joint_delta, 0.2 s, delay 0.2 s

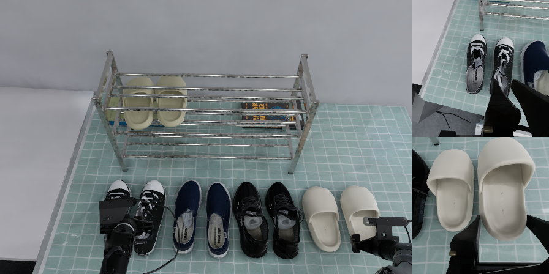R joints -47 75 -26 48 31 -86, 227 -414 59, 52 -1 -85, 1 -100 2, 91. L joints -2 44 -33 11 47 -13, 213 333 163, 57 14 -81, 15 -99 -7, 32. Camera -191 85 1126, 60 3 -80, 4 -100 0

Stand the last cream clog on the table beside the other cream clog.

R494551528612470380483 L500500500500500500499
